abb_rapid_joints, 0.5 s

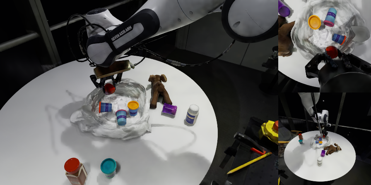R joints 2 56 4 -69 -7 127 33, 760 55 88, 2 -3 -100, 42 91 -2, 46. Camera 254 444 608, 49 -58 -65, -77 -64 0
MoveAbsJ [2.0,56.1,3.9,-69.0,-7.1,127.1,32.9], vmax, fine, tool0;
g_MoveTo 46.4;

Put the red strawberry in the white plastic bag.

MoveAbsJ [0.9,59.6,4.9,-65.2,-5.8,125.7,31.9], vmax, fine, tool0;
g_MoveTo 5.8;
